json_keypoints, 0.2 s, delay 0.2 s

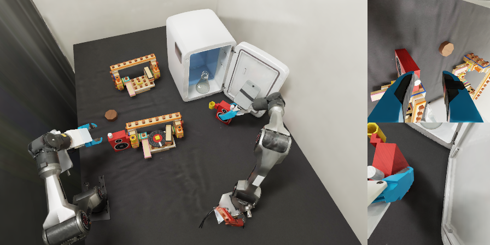R 431 -296 74, 40 50 -77, 77 -63 -1, 61. L 261 311 190, 55 -10 -83, 79 38 48, 45. Camera -191 -45 1030, 51 -3 -86, -3 -100 1
{"right": {"points": [382.5, -355.7, 165.7, 399.7, -269.9, 74.0, 462.5, -321.5, 73.6]}, "left": {"points": [195.3, 322.6, 289.6, 287.0, 323.4, 205.6, 235.3, 298.8, 174.3]}}

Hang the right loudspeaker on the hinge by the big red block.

{"right": {"points": [385.7, -357.6, 164.0, 404.1, -272.6, 72.1, 465.8, -324.1, 72.0]}, "left": {"points": [195.3, 322.6, 289.6, 287.3, 323.5, 205.7, 235.0, 298.6, 174.1]}}
